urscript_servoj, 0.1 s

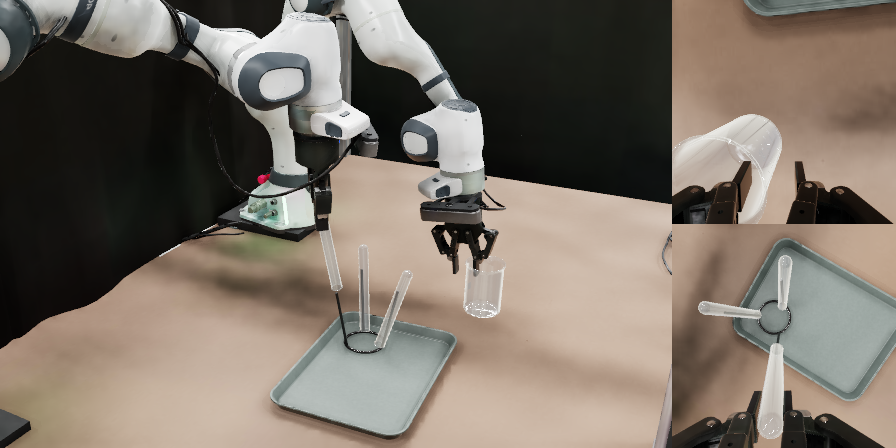R joints 23 15 32 -104 -4 121 18, 376 -7 286, -1 12 -99, 59 -80 -10, 20. L joints -34 20 12 -127 -2 152 69, 542 321 89, 10 1 -99, -99 0 -10, 41. Camera 954 -1038 767, -43 82 -38, 88 47 0
servoj([0.4032, 0.2604, 0.5574, -1.8068, -0.0644, 2.1198, 0.3135]) # right
rq_move(196) # right
servoj([-0.5960, 0.3529, 0.2055, -2.2089, -0.0388, 2.6578, 1.1977]) # left
rq_move(137) # left

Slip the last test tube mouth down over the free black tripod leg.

rq_move(254) # right
servoj([-0.5954, 0.3557, 0.2049, -2.2014, -0.0413, 2.6538, 1.2075]) # left
rq_move(138) # left
